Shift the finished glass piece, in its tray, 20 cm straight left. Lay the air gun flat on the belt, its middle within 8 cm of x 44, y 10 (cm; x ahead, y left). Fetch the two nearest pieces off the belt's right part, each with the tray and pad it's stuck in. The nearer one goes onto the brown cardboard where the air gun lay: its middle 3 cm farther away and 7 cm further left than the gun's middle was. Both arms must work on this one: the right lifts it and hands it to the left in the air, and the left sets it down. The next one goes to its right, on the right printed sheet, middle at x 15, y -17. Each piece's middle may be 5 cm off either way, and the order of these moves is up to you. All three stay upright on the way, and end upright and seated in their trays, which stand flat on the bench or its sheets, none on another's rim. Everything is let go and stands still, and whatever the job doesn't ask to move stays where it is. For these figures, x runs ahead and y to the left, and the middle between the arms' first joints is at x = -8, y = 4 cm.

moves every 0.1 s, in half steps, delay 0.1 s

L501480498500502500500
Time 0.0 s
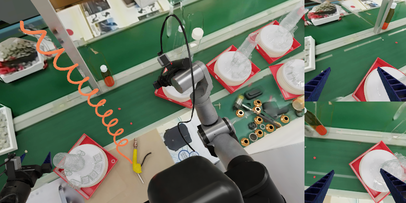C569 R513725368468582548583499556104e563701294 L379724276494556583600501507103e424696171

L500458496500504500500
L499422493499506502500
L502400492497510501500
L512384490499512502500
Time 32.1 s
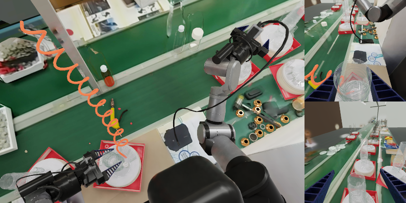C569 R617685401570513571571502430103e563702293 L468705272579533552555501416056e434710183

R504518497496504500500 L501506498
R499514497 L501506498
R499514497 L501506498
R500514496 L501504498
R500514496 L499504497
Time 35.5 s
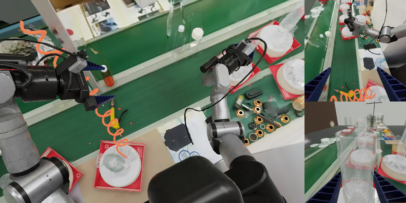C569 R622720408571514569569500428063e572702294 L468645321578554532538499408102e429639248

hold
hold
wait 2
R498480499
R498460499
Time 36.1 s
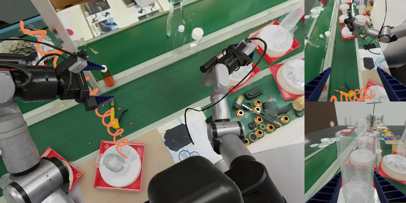C569 R622720408571516568569500428063e572702294 L468644321578554531538499407102e429639248

R479428493503494499490
R458402493505490498490
R430388487510486498490
R414392479508484498490
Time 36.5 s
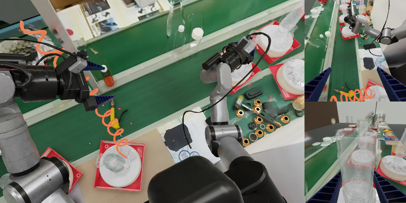C569 R615708404568517571572498431063e570705291 L468644321578554531538499407102e429639248

R401402474507480499490e491516479
R400408471507480499490e500512487
R398408470506480497490
R394410468508480498490
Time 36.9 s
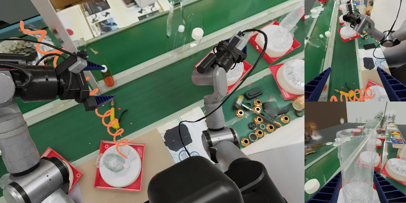C569 R596694397559518579580498441063e567708287 L468644321578554531538499407102e429639248

R390414468509478500490e492498502
R392412469507478499490e501490512
R395412464508474498490
R394418461509472500490
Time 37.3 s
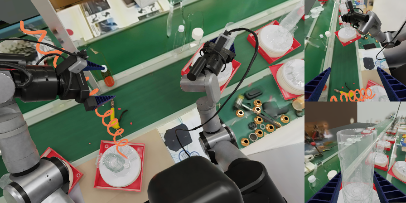C569 R572680389544518588590499456063e565707288 L468644321578554531538499407102e429639248

R391426458509470500490e496490512
R393430454507468499490e503488515
R398432450507464499490
R396436449508462502490
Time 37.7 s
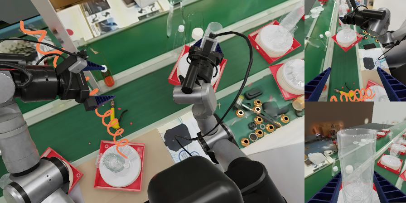C569 R551671380522518596597498478063e563707288 L468644321578554531538499407102e429639248

R398444445508460502490
R399448443508458502490e495492509
R404452442507458504490e501492512
R407452441508458502490
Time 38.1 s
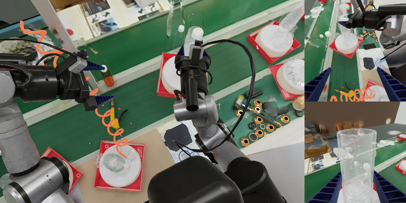C569 R532666370496518598600500504063e561706288 L468644321578554531538499407102e429639248

R412458439508456502490
R410462438507454504490
R415466439506456506490e510492512
R419468439507456504490e520488518
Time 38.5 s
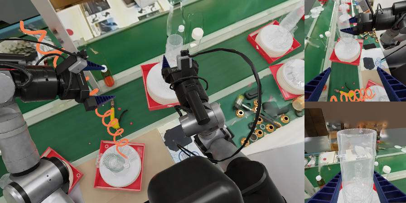C569 R514663358465518592593500535063e561706289 L468644321578554531538499407102e429639248

R420468437508454502490
R420470437507452504490
R424470439506454506490e524490515
R424472439505454507490e530486521
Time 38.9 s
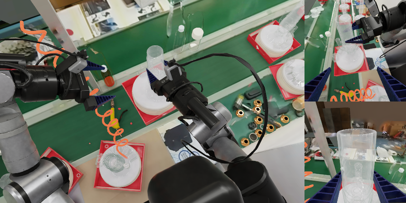C569 R496662344435518574576501566063e564704291 L468644321578554531538499407102e429639248

R427474441504456505490
R425478442504456505490
R429476446504458505490
R434474449503462506490e503484515
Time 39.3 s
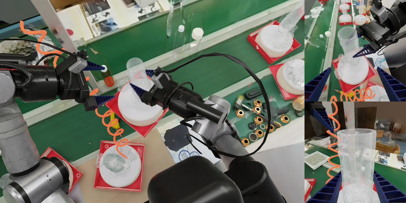C569 R481661332415518549550501586063e567703293 L468644321578554531538499407102e429639248

R449474464503472506490e505484516
R462478473504478505490
R481480485504488505490
R493478496504498505490
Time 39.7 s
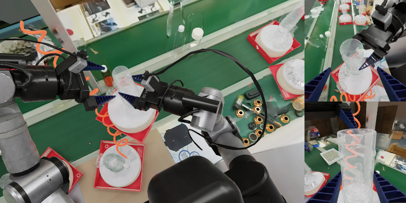C569 R473660326408517535536501593063e567701295 L468644321578554531538499407102e429639248

R498480499504500505490
R498480499504500505490
R499482497504500505490
R498482499503500506490
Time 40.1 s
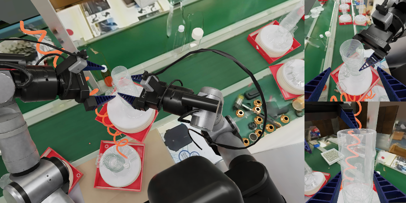C569 R473660326408517536536501593063e567701295 L468644321578554531538499407102e429639248

R497484496
R499490497
R501494498
R500496500
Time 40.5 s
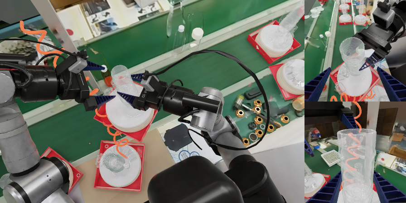C569 R473658326408515536536501593063e566701295 L468644321578554531538499407102e429639248

hold
hold
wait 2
L522506510502504501500
L545510522501506503500
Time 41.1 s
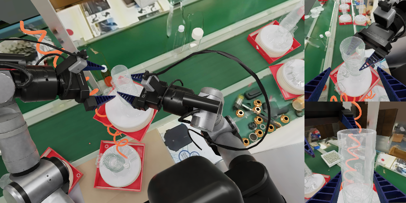C569 R473658326408514536536500593063e566701295 L469644321578554531537500407102e431639249

L565514528499506502500
L566512529
L549512519
L533508511
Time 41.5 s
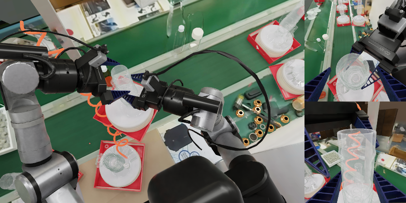C569 R473658326408514536536500593063e566701295 L482646326579555529534500406102e435639252

L514506508500502500460e507492504
L505506503498502499460e504492500
L496504503497498501460
L499502502499498502460
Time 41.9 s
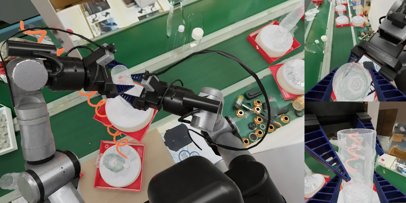C569 R473658326408514536536500593063e566701295 L484647327579555528533500406058e436639253

L499502502500500500460
L500502500500500500460
L499502502500500500460
L500502500500500500460
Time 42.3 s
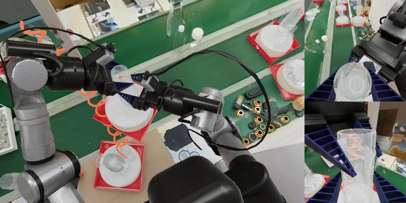C569 R473657326408514536536500593063e566701295 L484647327579555528534500406056e436639253

hold
hold
hold
hold
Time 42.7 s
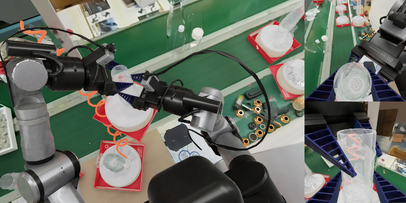C569 R473657326408514536536500593063e566701295 L484647327579555528534500406056e436639253

R501500498501500498532
R503498499500500500532
R510494494498500499526
R518498492497498496507 L506486501
